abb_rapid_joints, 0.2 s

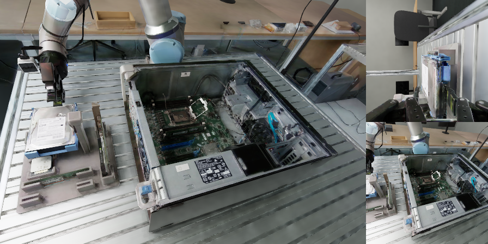R joints -21 -68 129 -91 -23 -244, 246 -417 76, 98 -1 -20, -20 0 -98, 46. Camera 724 -274 501, -57 35 -74, 35 92 17
MoveAbsJ [-21.0,-67.6,128.9,-91.1,-23.4,-243.9], vmax, fine, tool0;
g_MoveTo 46.0;

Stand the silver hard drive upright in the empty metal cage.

MoveAbsJ [-21.1,-66.8,128.6,-90.8,-23.3,-244.8], vmax, fine, tool0;
g_MoveTo 46.1;
